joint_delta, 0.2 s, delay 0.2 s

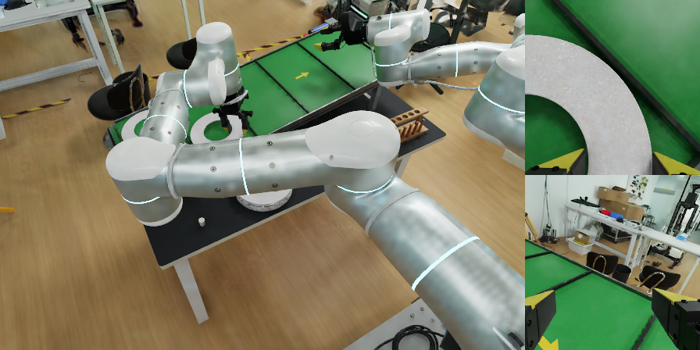R joints -82 67 -25 108 -2 97 -21, 938 -252 265, 75 57 -34, 65 -74 17, 85. L joints 83 65 8 94 91 7 -76, 770 200 124, -1 -12 -99, -70 -71 9, 50. Camera -86 567 958, 57 -31 -76, -49 -87 -1

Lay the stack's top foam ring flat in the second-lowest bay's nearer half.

L493498508497506505502490
